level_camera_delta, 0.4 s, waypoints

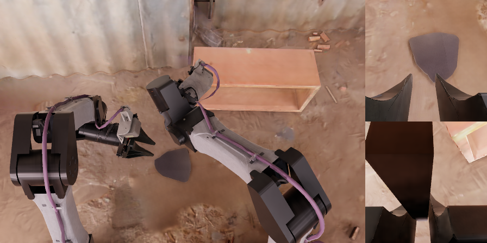R -23 745 421, 1 60 80, 82 45 -35, 13. L -80 810 305, 95 28 -11, -10 -4 -99, 31. Camera 864, 1 90 43, 100 -1 0

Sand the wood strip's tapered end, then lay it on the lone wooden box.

R511454552493511529487 L506488500501500499501
